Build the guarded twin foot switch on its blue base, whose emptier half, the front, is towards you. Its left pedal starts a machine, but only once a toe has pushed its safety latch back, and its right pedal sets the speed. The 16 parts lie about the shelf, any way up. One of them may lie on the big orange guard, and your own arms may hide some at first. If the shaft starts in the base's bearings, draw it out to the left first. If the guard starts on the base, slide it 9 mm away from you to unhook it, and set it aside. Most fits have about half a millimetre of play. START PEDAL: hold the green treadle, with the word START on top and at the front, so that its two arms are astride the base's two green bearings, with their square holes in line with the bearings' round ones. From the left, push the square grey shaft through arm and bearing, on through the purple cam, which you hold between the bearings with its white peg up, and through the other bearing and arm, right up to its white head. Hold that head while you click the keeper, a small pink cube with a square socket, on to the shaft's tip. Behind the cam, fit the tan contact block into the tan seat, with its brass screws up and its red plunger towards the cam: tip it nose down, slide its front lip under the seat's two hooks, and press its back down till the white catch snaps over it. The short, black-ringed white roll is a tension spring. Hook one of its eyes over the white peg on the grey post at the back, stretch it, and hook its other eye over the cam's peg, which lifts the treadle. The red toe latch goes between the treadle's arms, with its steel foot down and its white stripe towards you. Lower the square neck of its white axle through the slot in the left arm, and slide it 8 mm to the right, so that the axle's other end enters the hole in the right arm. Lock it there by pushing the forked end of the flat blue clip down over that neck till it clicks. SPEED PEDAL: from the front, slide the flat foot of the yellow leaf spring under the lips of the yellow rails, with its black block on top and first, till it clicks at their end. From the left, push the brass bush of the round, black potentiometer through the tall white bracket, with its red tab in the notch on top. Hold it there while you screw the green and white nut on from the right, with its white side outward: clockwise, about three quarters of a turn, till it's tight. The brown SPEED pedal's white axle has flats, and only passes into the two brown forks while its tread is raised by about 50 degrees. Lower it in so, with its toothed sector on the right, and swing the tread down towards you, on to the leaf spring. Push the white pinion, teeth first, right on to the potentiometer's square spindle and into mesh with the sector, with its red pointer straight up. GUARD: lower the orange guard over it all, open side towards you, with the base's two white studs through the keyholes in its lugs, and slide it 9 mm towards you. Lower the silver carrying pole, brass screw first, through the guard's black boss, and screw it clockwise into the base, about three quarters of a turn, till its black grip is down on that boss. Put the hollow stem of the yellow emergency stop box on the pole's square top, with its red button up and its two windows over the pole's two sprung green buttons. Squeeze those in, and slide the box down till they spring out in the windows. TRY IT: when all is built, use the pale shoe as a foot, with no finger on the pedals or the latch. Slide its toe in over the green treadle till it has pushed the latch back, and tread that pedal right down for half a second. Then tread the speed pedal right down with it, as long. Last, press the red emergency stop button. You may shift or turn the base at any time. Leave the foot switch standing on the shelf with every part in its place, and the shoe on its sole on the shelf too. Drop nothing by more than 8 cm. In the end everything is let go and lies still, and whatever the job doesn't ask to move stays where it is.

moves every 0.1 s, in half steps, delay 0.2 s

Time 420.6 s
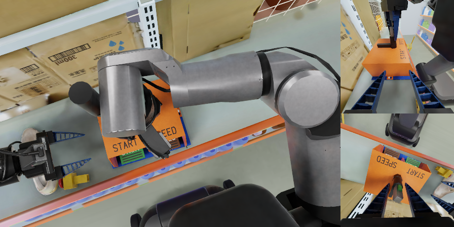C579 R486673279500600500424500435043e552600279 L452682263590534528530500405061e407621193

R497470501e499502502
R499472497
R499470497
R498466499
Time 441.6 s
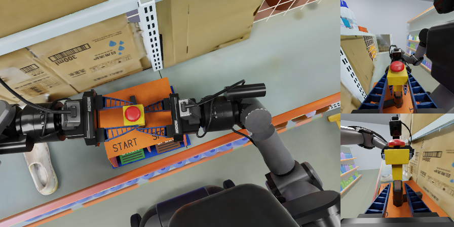C579 R484671278401500489489500599039e592696239 L488652279599501510510501401044e412622214

L500510500
L500506500
hold
hold
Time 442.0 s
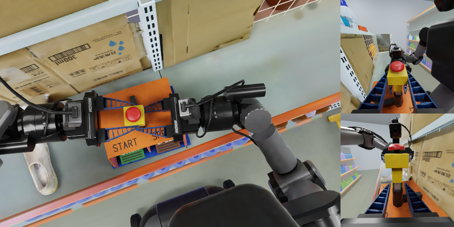C579 R484671278401500489489500599039e594695240 L488653279599501510510501401044e412623214

hold
R500500500500500500461
R500500500500500500461
R500500500500500500476
R500500500500500500485
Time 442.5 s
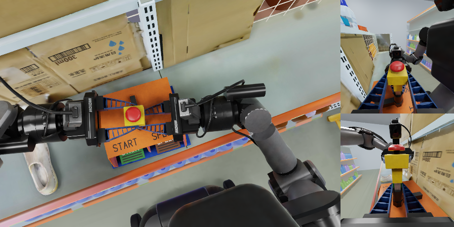C579 R484671278401500489489500599016e594695240 L488654279599501510510501401044e412623214

R500500500500500500485
R500500500500500500485
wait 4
L500504500
L500506500
L500506500
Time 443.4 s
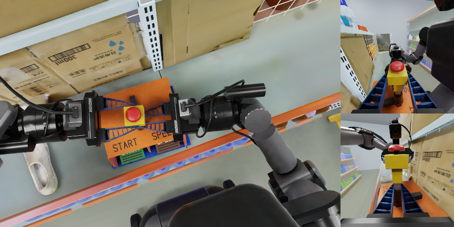C579 R484671278401500489489500599016e594695240 L488654279599501510510501401044e412623214

L500506500499500502490
L499508502
L499508502
hold
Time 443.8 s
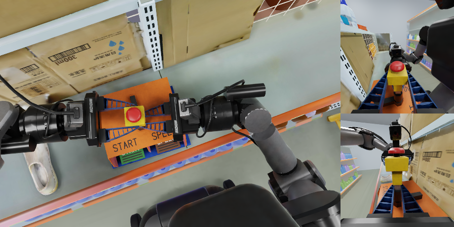C579 R484671278401500489489500599016e594695240 L488655279599502510510501401044e412624214

hold
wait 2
R500500500500500500521
R500500500500500500521
R500500500500500500516
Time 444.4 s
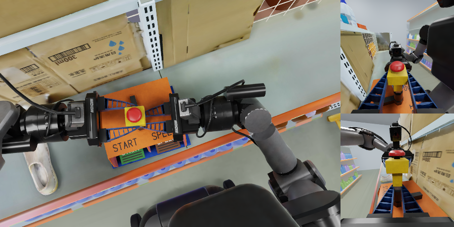C579 R484671278401500489489500599019e594695240 L488656279599502510510501400044e412624215

hold
hold
hold
hold
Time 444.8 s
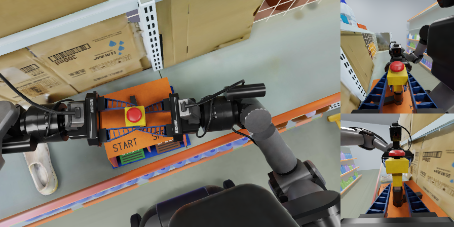C579 R484671278401500489489500599035e594695240 L488656279599502510510501400044e412624215

R508500500
R516500501 L500502500
R520502504
R518502503 L500504500
R518502502 L500504500
R516502501 L500504500
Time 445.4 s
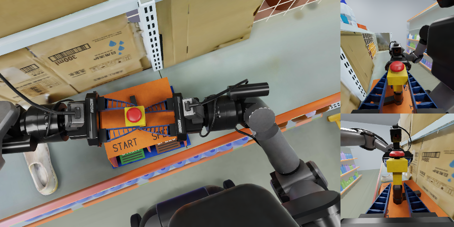C579 R487671279401500489489500599035e595695240 L488656279599502510510501401044e412624215

R514502502 L500504500
R512502502 L500506500
R512502502 L500504500
R512502502 L500504500
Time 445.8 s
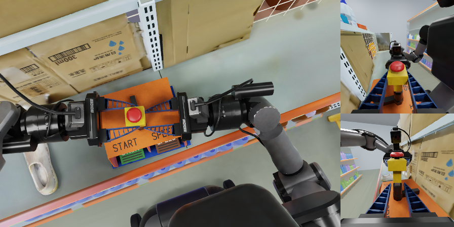C579 R489671279401500489489500599035e597695239 L488657279599502510510501401044e412624215

R510502501e495504490
R510502501e493506489 L500504500
R506500502
R504500501 L500506500
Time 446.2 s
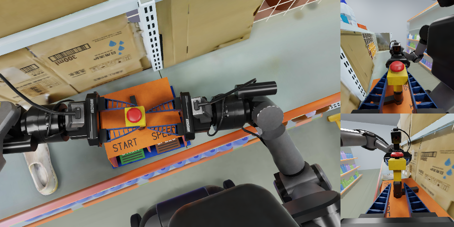C579 R492671279401500489489500599035e597695238 L488657279599502510510501401044e412625215

L500510500
L500510500
L500506500
L500506500
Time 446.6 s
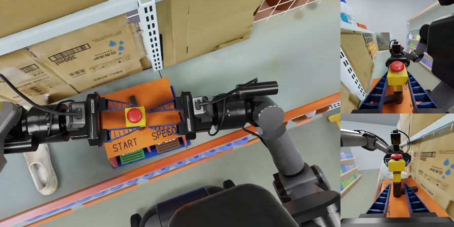C579 R492671280401500489489500599035e597695238 L488658279599502510510501401044e412625215

L500510500e497514497
L500510500e497516497
L500506500
hold
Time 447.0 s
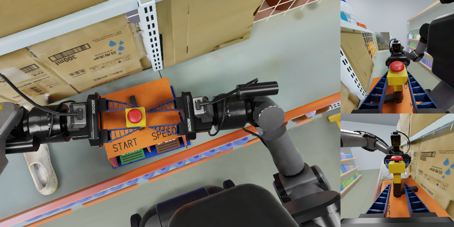C579 R492671279401500489489500599035e597695238 L488659279599502510510501401044e412626215

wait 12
L500500500
L500496500
L500494500
L500490500
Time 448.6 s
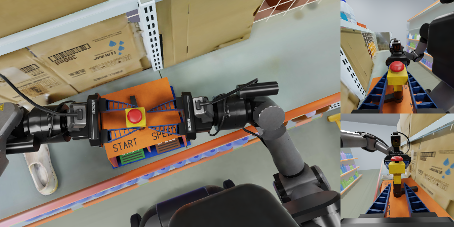C579 R492671279401500489489500599035e597695237 L488660279599502510510501401044e412627215

L500492500
L500492500
L500492500
L500492500
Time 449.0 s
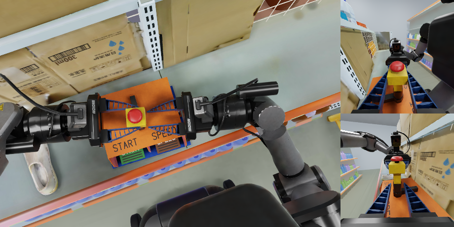C579 R492671279401500489489500599035e597695237 L488660279599503510510500401044e412627215

L500492500
L500492500
L500492500
L500494500
L500494500
L500494500
L500494500
L500494500
L500494500
L500494500
L500494500
L500494500
L500494500
L500498500
L500502500501502498490
L500502500501502498514
L500502500500502500513
L500502500500500500512
L503502499
L503504497
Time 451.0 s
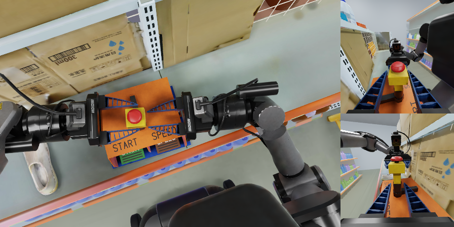C579 R492671279401500489489500599035e597695237 L488659279600502510510501400055e412627215

L503504499
L503504499
L494504498500502500526
L489504496500502500526
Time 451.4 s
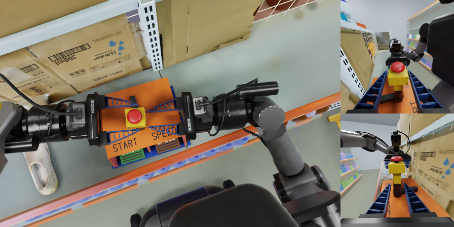C579 R492671279401500489489500599035e597695237 L488659279600502510510501400056e412627215

L487504496498500499514
L487506496
L487506496
L489506496
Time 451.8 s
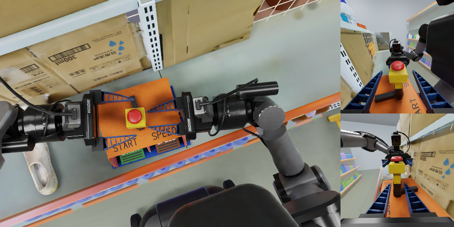C579 R492671279401500489489500599035e597695237 L485659279600502509509502400081e412627215

L490508497
L490508497
L493508496
L492508498
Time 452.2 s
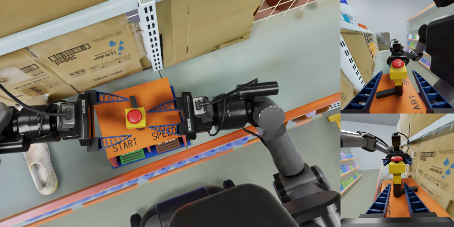C579 R492671279401500489489500599035e597695237 L483658279600502510510501400081e412627214

L492508498
L493508496
L493508496
L491508495e497514495
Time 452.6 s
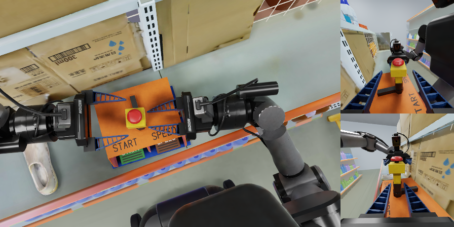C579 R492671279401500489489500599035e597695237 L481658279600502510510502400081e412627214

L493508496e497514495
L492506498
L492506498
L494506498
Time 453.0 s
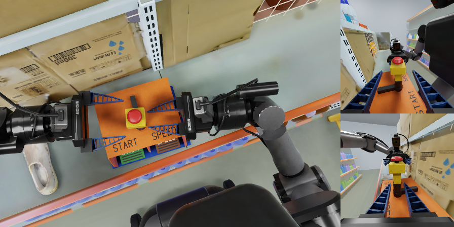C579 R492671279401500489489500599035e597695237 L479659278600502510510501400081e411628213

L499506497
L501506496
L503506497
L503506497
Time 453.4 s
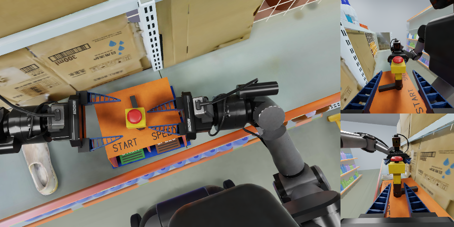C579 R492671279401500489489500599035e597695237 L478659278600502510510501400081e411629213

L503506497
L503506497
L501506496
L501506496
L503504499
L503504499
L503504499
L503504499
L503504499
L501504498
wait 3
L499504496501502503500e500498500
L497512489507504511500e499492497
L494522479512508521500e498484493
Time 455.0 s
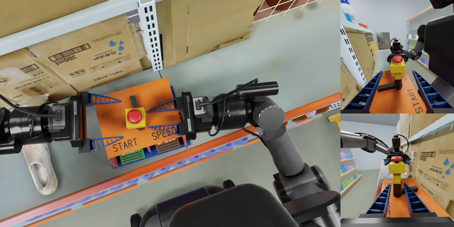C579 R492671279401500489489500599035e597695237 L478660278600502509509501400081e411628213

L489532469518512529500e497476489
L478542462525518535500e496472486
L468550456529522542500e497468482
L454554454529524547500e497464476
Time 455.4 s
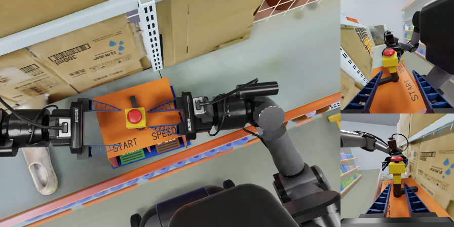C579 R492671279401500489489500599035e597695237 L476666272598518503501512401081e411625211

L438554457533526550500e496462472
L425554460534528551500e497462470
L413550464534530553500e498462466
L401544467531532554500e498466466
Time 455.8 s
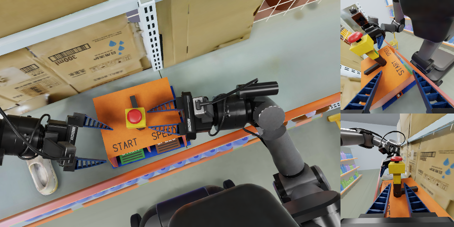C579 R492671279401500489489500599035e597695237 L463680262583555492471531410081e410618206

L395532475530532551500e501468465
L393524481527530548500e501472465
L395516486524530545500e500476466
L405506489520528542500e501480469
